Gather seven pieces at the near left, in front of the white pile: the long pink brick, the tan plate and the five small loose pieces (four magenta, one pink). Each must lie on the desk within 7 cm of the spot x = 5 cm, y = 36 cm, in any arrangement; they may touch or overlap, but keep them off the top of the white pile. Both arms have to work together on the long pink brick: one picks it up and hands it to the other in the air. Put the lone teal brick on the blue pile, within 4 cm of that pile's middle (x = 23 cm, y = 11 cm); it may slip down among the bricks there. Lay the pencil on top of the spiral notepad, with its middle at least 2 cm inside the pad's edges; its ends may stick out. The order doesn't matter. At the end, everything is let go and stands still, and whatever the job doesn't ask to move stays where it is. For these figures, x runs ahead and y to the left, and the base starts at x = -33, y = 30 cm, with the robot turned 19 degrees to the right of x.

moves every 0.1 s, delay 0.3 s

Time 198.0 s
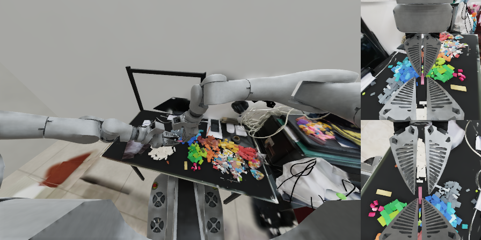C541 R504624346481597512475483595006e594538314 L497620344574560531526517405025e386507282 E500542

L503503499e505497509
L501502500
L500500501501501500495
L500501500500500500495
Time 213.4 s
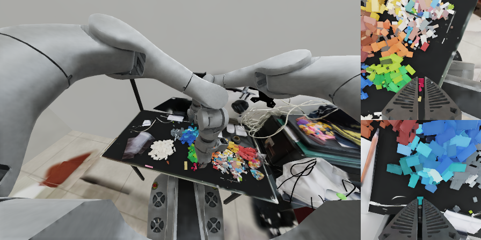C541 R523641404496595530401500487010e577529322 L527636313500600500514500401013e469495318 E500542

R501505499
R500503499
R500503500
R500503500
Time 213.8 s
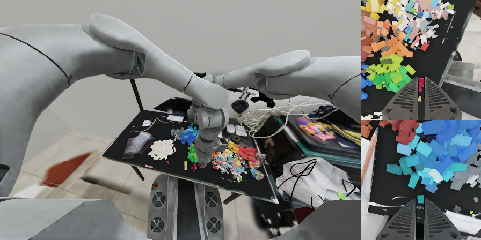C541 R523642404496595530401500487020e577529321 L527636313500600500514500401013e469495318 E500542

R500503500
R500503500
R500502500
R500502500
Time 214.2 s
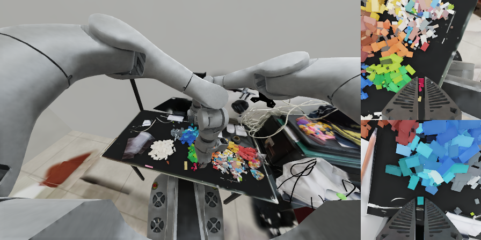C541 R523643404496595530401500487020e577530321 L527636313500600500514500401013e469495318 E500542

R500502500
hold
R500502500500500500495
R500502500500500500495
R500502500500500500494
R500502499500500500494
R500502499500500500495
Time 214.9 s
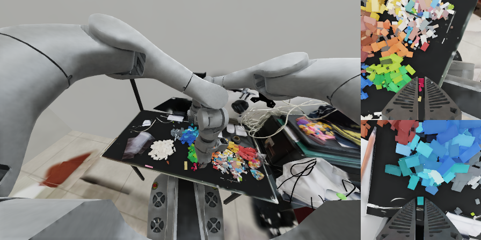C541 R523643404496595530401500487018e577530321 L527636313500600500514500401013e469495318 E500542

R500501499500500500495
R500500499500500500495
R500501499500500500495
R500491499500500500507
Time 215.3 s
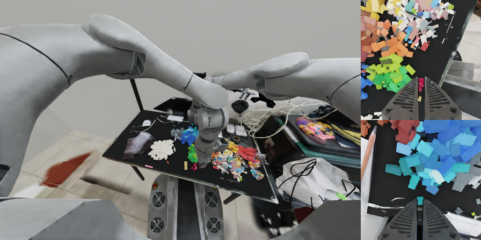C541 R523643404496595530401500487012e577530321 L527636314500600500514500401013e469495318 E500542

R500482499
R500471500
R499466502
R499476502
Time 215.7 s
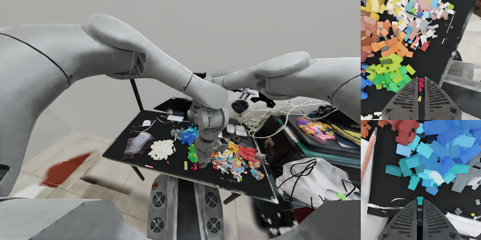C541 R523642403496595530401500487012e577529321 L527636314500600500514500401013e469495318 E500542

R499489502
R499495500
R498496500
R498496500
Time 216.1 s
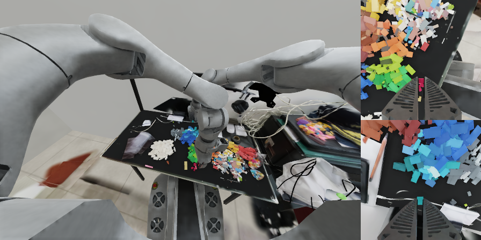C541 R524634404497595531401501487012e579524322 L527636313500600500514500401013e469495318 E500542

R499496500
R499497500
hold
hold
hold
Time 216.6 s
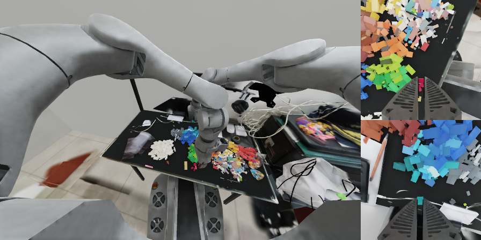C541 R523633404496595530401500487012e580524322 L527636313500600500514500401013e469495318 E500542

hold
R499500495500502500500 L489499502500509500500
R499499490500503500500 L478499503500517500500
R498499490500504500500 L470500503500519501500
R498498491500505500500 L469501501499519501500
R498498490501505501500 L470500501499519501500e478488500
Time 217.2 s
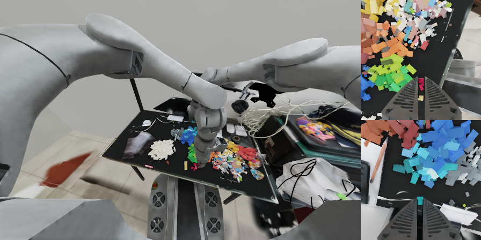C541 R523633401497595530401501489012e581524322 L523635315500600501502501400013e465494319 E500542

R498498490501504501500 L469500502499519501500e481482497
R498499488501505500500 L472498506500520500500
R498498487501506500500 L473498505500520499500
R497498486500506501500 L472498504500519499500
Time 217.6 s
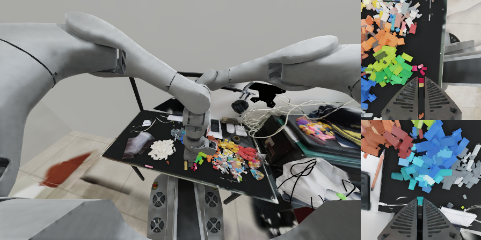C541 R522633397499595530400500494012e583523321 L513636315499600500478500402013e457493320 E500542

R498498486500506501500 L473497504500519500500
R498499486501506500500 L474496505500520500500
R497499486501506500500 L475497506500520500500
R497498486500505500500 L474497506500520499500
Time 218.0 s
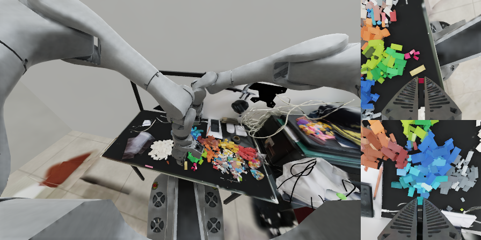C541 R521632391501595530400500501012e586522320 L501636317499600500451500413013e449486318 E500542

R497498486500505500500 L474497506501520499500e482486491
R497499486501506500500 L474497505500519500500
R497499486501506501500 L474497504500519500500
R498499486500505501500 L474497505500520499500
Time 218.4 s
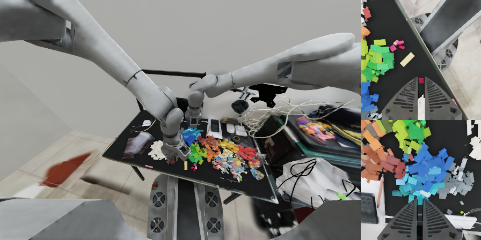C541 R520632384503595530400501509012e588522320 L490636319499600500429500430013e444479314 E500542

R498500486500505500500 L474497505500520500500
R498502490500504500500e496491502 L474497506500520500500
R498504493500503500500e495490502 L473498508501520500500
R498503498 L474498508501519500500e484495493
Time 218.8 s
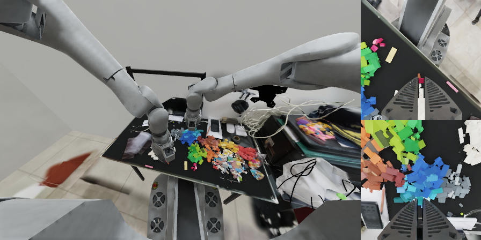C541 R520631378505595530401500516012e589521319 L478636320500600500412500453013e439474311 E500542

R498504497501502500500 L474498508500519500500e482497493
R499506495 L472498507500519500500
R500508494500502500500 L472498507500519500500
R501509494e496494502 L472499507501520500500
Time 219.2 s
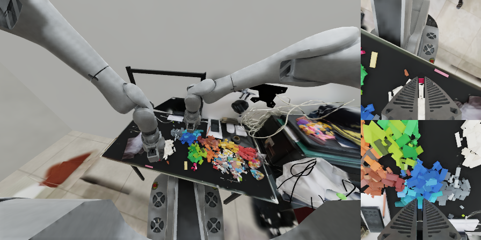C541 R519632376506595530402500519012e588519320 L468635321499600500402499480013e435471308 E500542

R502508496e495492502 L472499508501520500500e478502493
R499502502 L477506507500516500500e474511497
R499502503 L481514505500511500500
R500504501 L489517501500505500500
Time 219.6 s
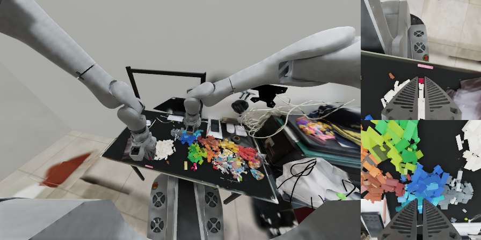C541 R519635373507595529402501521012e587519320 L456635323500600500400500509013e431470306 E500542

R501504501 L495515499e485518504
R501504501 L498511501e481518502
R501505501e497495501 L500509500
R501505501e496494501 L499507500
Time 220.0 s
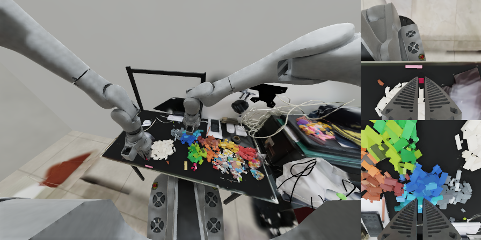C541 R519635374507595530402500521012e586518320 L451639324500600501402500522013e424474306 E500542

R500501503 L498505502e485512499
R500500503 L498503504e481513497
R501502502 L499503500
R501502502500501500514 L499502500500500500514
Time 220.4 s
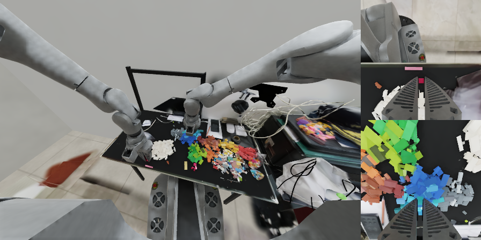C541 R518636373507595529402500521012e585517321 L451642325500600501403500522013e419479307 E500542

R501502502500501500510 L498502502500501501510e496504500
R501501501500500500505 L498501502500501501506
L499501500
hold
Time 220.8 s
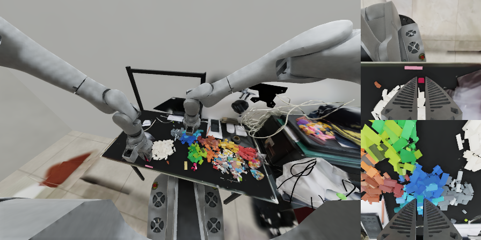C541 R519636374507595529402500521019e585517321 L451642324500600500402500522019e415481306 E500542

hold
R502498500 L500495501
R503497501501501500500 L501491501
R504495501 L502488501e487499491
R504495501 L503489499e484502490
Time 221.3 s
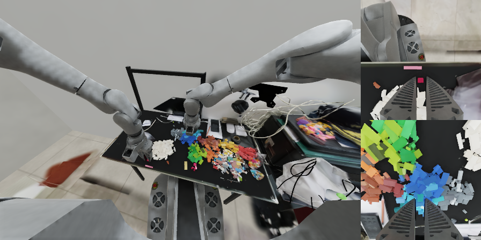C541 R519636374507595529402500522021e585517321 L450643324499600500403499522022e414482306 E500542

R503496502 L502492497
R503496501 L502494497499499499500
R503496501 L502493499
R504496501e499492500 L502493499e488503493
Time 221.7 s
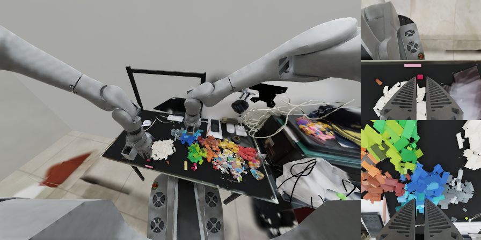C541 R520635374507595530403500522021e586516320 L450639325499600501403499522022e411482303 E500542

R504497500e499492500 L502493499e487505492
R500497501 L502497496
R499498500 L502499496
L502500497
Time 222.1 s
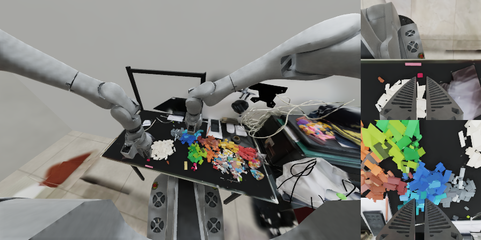C541 R521634374507595530403500523021e587514320 L450636326499600501402499522022e409482301 E500542

L502500497
L502499497
L501499498
hold
hold
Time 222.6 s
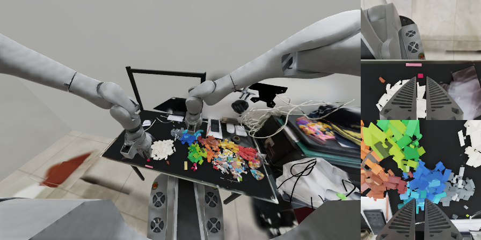C541 R521633375507595530403500523021e587513320 L451636325500600501402499522022e407483300 E500542

R505497500500502500500 L516498497500498500500
R509494501 L530496496500496500500
R512493503501503500500 L531498495500497500500
R518496505501504499500 L530501494500497501500
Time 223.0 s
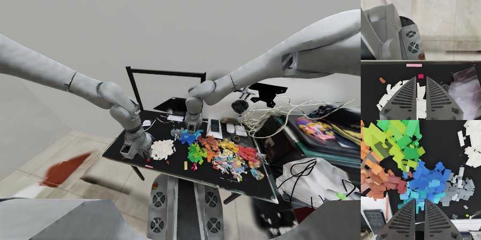C541 R521633374507595530403500523021e587513320 L452636325500600500402500521022e408483301 E500542

R523500506502505499500 L533502494500497501500
R523501506502505499500 L532503494500497500500e516509515
R522500506502505500500 L532504493500497500500e516511514
R522499508502505500500 L534504492500496500500
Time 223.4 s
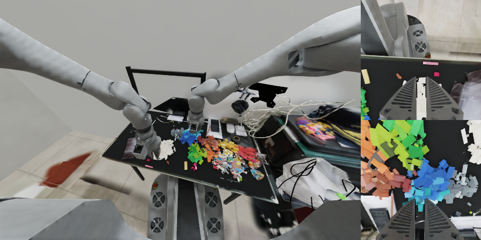C541 R527632375509595530404500527021e590512319 L467634323500600501401500515022e414483306 E500542

R521499508502505500500 L532504493499497501500
R521500508502505500500 L532504493499497501500
R522500507502505499500 L533504495500497500500
R521500507502504499500 L531503496501497500500
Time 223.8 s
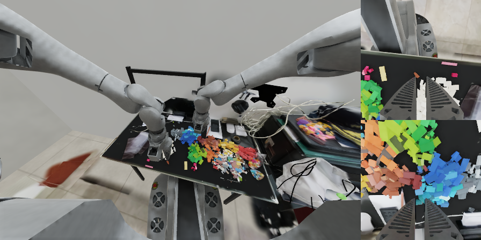C541 R535633376511594531405501532021e594511317 L479634321500600501401500511022e421486311 E500542

R518499507502503500500 L529503496500496501500
R516499506502503500500 L528503497500497501500
R513499506502503500500 L524504498500498500500e516512508
R510499505 L519503498500498500500e512511506
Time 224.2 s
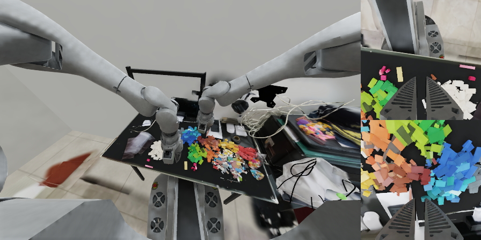C541 R543633377514594531407501538021e598511315 L494635319500600500400500506022e431489316 E500542

R506499504 L511503498
R506499504501502500500 L509502499500498501500
R507500504 L509501500
R508500504 L509501501
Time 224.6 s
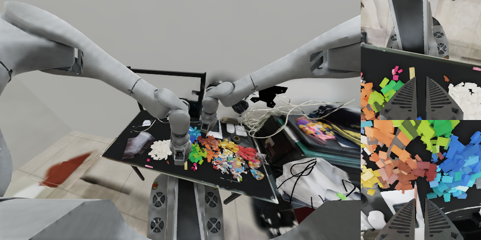C541 R547633378515594532408500540021e600511314 L502635318500600500400500504022e437492319 E500542

R507500504502501500500 L507502501
R505499505 L507502501501498500500
R505499504501501500500 L506501501
R505498504 L506501500
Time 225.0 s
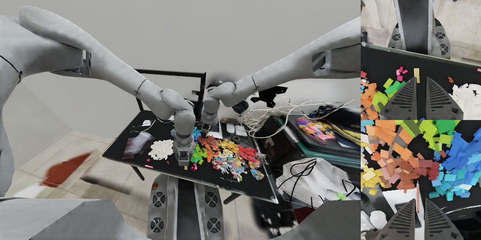C541 R549634379515593532409500542021e601511314 L505635317500600500400500503022e440493320 E500542

R505499504501502499500 L506501499
R504499503 L504501501
R503500503 L501501502
R502500501
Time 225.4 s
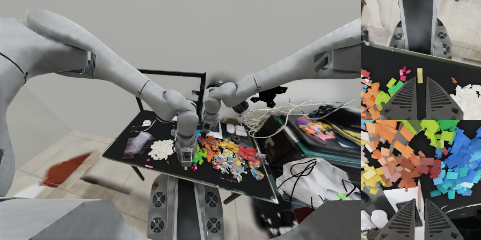C541 R550634379515593533409500542021e602511313 L507635317500600501400500501022e442493320 E500542

R502500501
R502500501
R502500501
hold
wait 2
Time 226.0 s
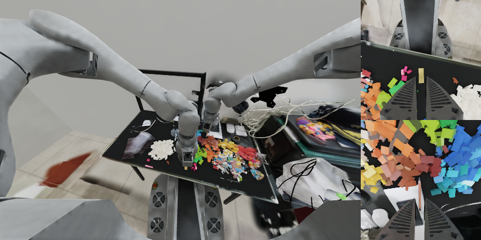C541 R551633380516593533410500543021e602512313 L508636317500600501400500501022e443494320 E500542

hold
R500509499500500500495 L500509499500499500500
R500517497500500500495 L500517498
R499517497 L501517498
R499513498 L501512500
R499509500 L501508501
R500507500 L501506501
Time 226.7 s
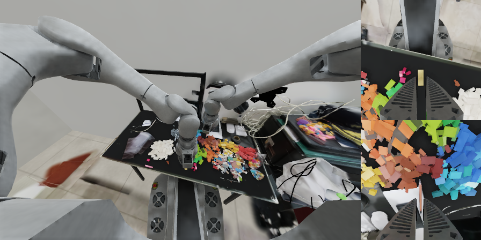C541 R551637379517593533410500544017e601513314 L508639316499600500400499500022e444496321 E500542

R500505500 L501505502
R499505501 L500505502
R499504501 L500504501
R499504500 L501503501
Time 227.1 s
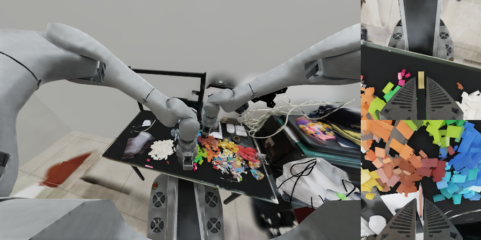C541 R551640379517593533410500544017e601515314 L508642316499600500400499500022e445498322 E500542

R499503500 L501502502
R500503500 L501502502
L500502501
hold
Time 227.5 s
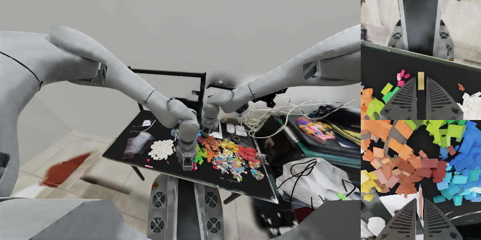C541 R551641379517593533410500544017e600516314 L508644316499600500400499500022e445499322 E500542

R499501501500500501495 L501501502500500500495
R499501501500500501495 L501501502500500500495
R500501500500499500495 L500501501500500500494
R500501499500499500495 L499501501500500500494
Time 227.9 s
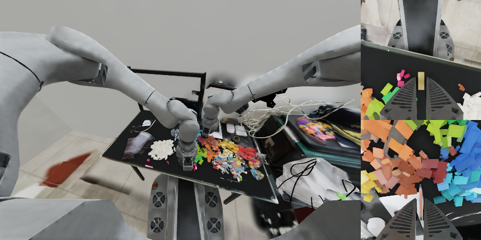C541 R551641379516593533410500544016e600516314 L508644316499600500400499500021e445500322 E500542

R499500499500500500495 L499500501500500500494
R499500499500500500495 L499500501500500500495
R499500499500500500495 L499500501500500500495
R500500500500500500495 L499500500500500500495
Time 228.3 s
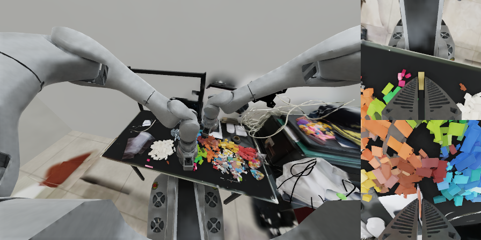C541 R551642379516593534410500544007e600516314 L508644317500600500400500500013e446500322 E500542

R499490499500500500507 L499493500500500500507
R499480498 L499486500
R499469499 L501478500
R498464500 L502474500
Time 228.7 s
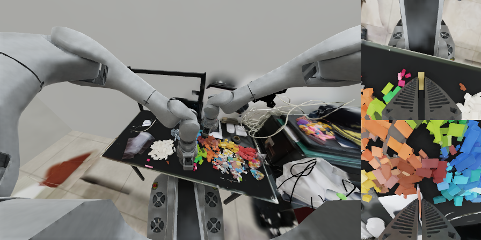C541 R551641379516593533410500543006e601516314 L508644317499600500400499499013e445499322 E500542

R498476501 L502483500
R499489502 L501493500
R500496501 L501497498
R500497501 L501497498
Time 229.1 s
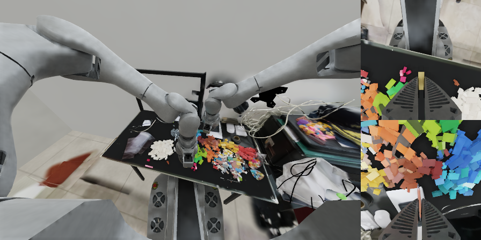C541 R551631378516593534410500543006e602511313 L508637317499600500400499499013e443495321 E500542

R500497501 L501498498
R499498501 L502498498
L502498499
hold
hold
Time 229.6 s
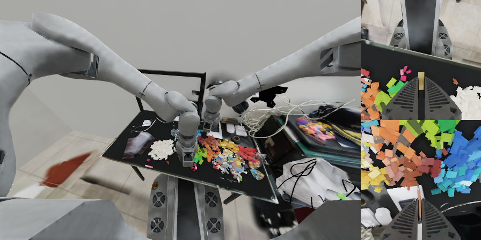C541 R551631378516593533410500543006e603510313 L508636317499600500400499499013e443494320 E500542

hold
R515500497 L486500500500502500500
R530500494 L473500501500505500500
R530500495 L473499503501505500500
R529498496501501500500 L475498504501505499500
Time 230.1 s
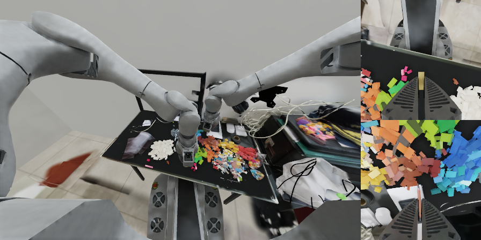C541 R552630377516593533410500544006e605509311 L506636316499600500400499500013e441493320 E500542

R533499495 L472499504500505499500
R536499493501501500500 L469498504500505500500
R524498496 L480498504501503500500
R523498497 L480499504501504499500
